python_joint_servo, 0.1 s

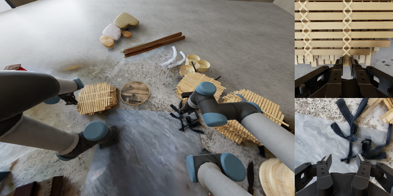R joints -223 -111 133 -112 -90 -4, 257 -157 174, 0 0 -100, 37 -93 0, 51. L joints -75 -85 129 -134 -92 113, 190 768 77, 2 -2 -100, -91 -42 -1, 14. Camera -58 41 792, 52 13 -84, 23 -97 -1
right.servo_j([-3.894, -1.931, 2.324, -1.963, -1.567, -0.075])
right.gripper.move(0.051)
left.servo_j([-1.317, -1.486, 2.258, -2.337, -1.606, 1.966])
left.gripper.move(0.014)

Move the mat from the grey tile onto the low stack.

left.servo_j([-1.318, -1.482, 2.261, -2.344, -1.606, 1.965])
left.gripper.move(0.031)
